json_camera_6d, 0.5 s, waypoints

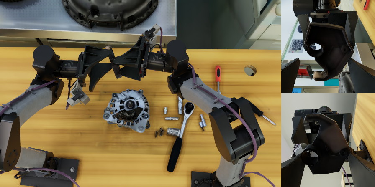R -70 -89 795, -98 -17 8, 2 35 94, 73. L -99 -105 791, 100 5 -2, 0 33 94, 86. Camera 956, 0 -32 -95
{"right": {"position": [-0.070, -0.089, 0.795], "rotation": [0.186, -0.923, 0.338, 0.021, 0.347, 0.937], "gripper": 0.073}, "left": {"position": [-0.099, -0.105, 0.791], "rotation": [-0.049, 0.942, -0.331, 0.001, 0.332, 0.943], "gripper": 0.086}}

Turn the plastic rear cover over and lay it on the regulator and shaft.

{"right": {"position": [-0.071, -0.091, 0.792], "rotation": [0.182, -0.927, 0.328, 0.011, 0.335, 0.942], "gripper": 0.033}, "left": {"position": [-0.159, -0.107, 0.793], "rotation": [0.075, 0.926, -0.371, 0.004, 0.372, 0.928], "gripper": 0.087}}
